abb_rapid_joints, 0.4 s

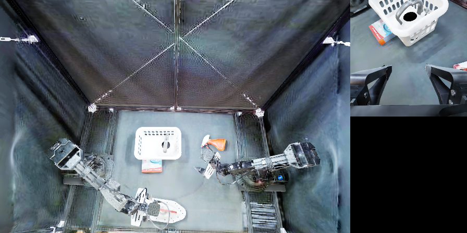R joints 8 -23 56 -62 26 95, 37 -136 136, 30 67 -68, 84 -53 -15, 62. L joints -35 -3 14 14 58 -35, -204 110 199, -5 -41 -91, 99 -11 0, 61. Camera -220 -7 1244, 44 1 -90, 3 -100 1
T_ROB_R: MoveAbsJ [7.9,-23.4,56.4,-62.4,26.4,94.9], vmax, fine, tool0;
T_ROB_R: g_MoveTo 62.2;
T_ROB_L: MoveAbsJ [-35.1,-3.3,14.3,13.7,57.5,-35.2], vmax, fine, tool0;
T_ROB_L: g_MoveTo 61.1;

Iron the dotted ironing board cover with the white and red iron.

T_ROB_L: MoveAbsJ [-35.3,-3.5,14.8,13.9,57.5,-35.6], vmax, fine, tool0;
T_ROB_L: g_MoveTo 62.2;
